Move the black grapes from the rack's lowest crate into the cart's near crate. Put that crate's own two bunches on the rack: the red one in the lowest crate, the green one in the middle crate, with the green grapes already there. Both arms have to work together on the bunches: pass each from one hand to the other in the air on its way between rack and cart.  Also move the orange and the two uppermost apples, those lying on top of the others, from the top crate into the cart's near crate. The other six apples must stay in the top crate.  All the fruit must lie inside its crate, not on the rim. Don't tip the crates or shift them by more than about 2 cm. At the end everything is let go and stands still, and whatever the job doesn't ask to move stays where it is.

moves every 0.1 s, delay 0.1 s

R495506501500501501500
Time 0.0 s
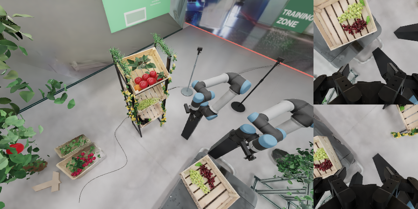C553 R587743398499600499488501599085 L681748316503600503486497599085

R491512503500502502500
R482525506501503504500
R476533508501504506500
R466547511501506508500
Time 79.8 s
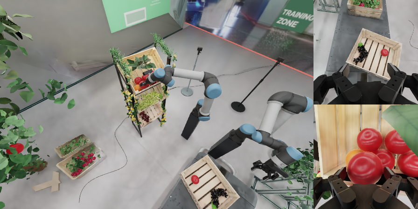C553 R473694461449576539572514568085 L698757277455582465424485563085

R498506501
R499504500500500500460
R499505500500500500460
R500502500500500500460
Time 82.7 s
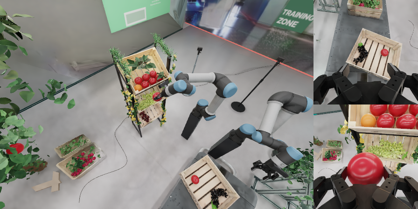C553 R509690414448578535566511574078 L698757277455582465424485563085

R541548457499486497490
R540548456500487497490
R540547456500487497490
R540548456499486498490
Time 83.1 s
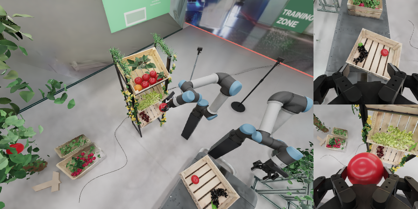C553 R523708398446580526554509584078 L698757277455582465424485563085

R540548456499486498490
R540548456499486498490
R540548456500487497490
R540549456499486497490
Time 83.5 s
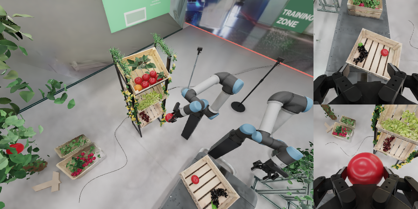C553 R537726383445582516539508592078 L698757277455582465424485563085

R540550456499486497490
R540550455499486497490
R540550456500487497490
R540550455500486497490
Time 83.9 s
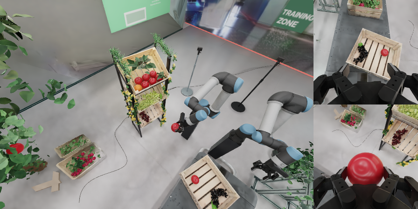C553 R552744367447584506523507597078 L698757277455582465424485563085

R540551456500486497490
R540551455499486496490
R540551456499487496490
R540551456499487496490
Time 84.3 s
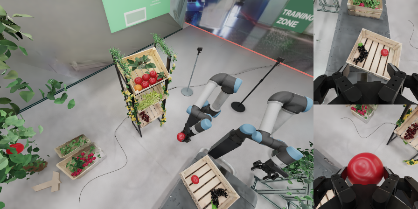C553 R566762352450587497507507600078 L698757277455582465424485563085

R540551456500486497490
R540552456500486497490
R540551455500487497490
R541550455500488497490
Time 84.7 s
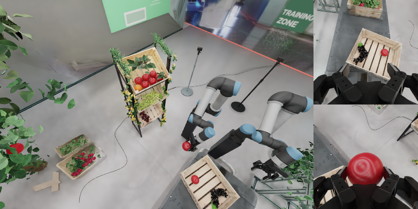C553 R580780336455589489490507599078 L698757277455582465424485563085

R542548454500489497490
R542547453499490498490
R542545452499492498490
R542544451499493499490
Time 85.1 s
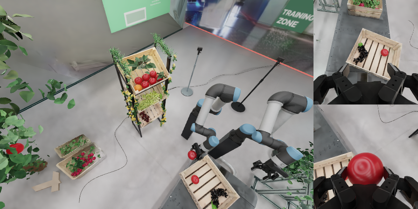C553 R595798320460590484478508597078 L698757277455582465424485563085

R542542450499495499490
R543542449499496499490
R543540448
R543539448
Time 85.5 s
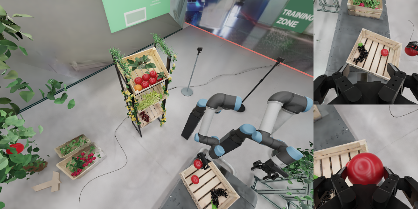C553 R610814303462591481472509596078 L698757277455582465424485563085

R543538448
R544538448
R543541450
R541545452
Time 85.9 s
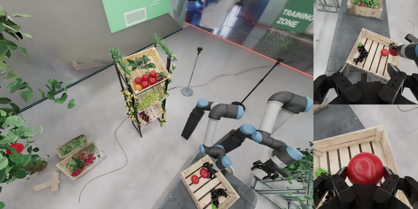C553 R626828285463591481471509595078 L698757277455582465424485563085

R531556463
R523564472
R511566486
R506562493
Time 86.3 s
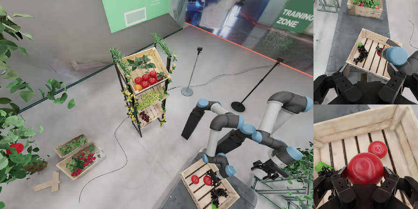C553 R636848273463591481471509595078 L698757277455582465424485563085

R501552498
R501544498
R500533498
R500529498
